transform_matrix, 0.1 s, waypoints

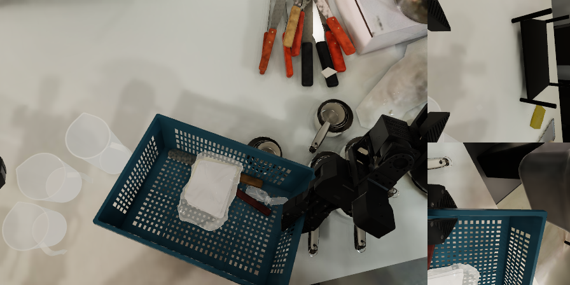R 200 -107 157, -32 55 -77, 63 73 26, 11. L 478 446 192, 73 -31 -60, -37 -93 3, 108. Camera 206 44 866, 26 -7 -96, -24 -97 0
right matrix: -0.709 0.627 -0.323 0.200 0.400 0.735 0.548 -0.107 0.581 0.259 -0.772 0.157; gripper: 0.011
left matrix: 0.566 -0.374 0.735 0.478 -0.204 -0.927 -0.315 0.446 0.799 0.028 -0.601 0.192; gripper: 0.108

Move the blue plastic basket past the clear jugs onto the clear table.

right matrix: -0.734 0.618 -0.283 0.215 0.410 0.735 0.540 -0.113 0.542 0.280 -0.793 0.162; gripper: 0.000
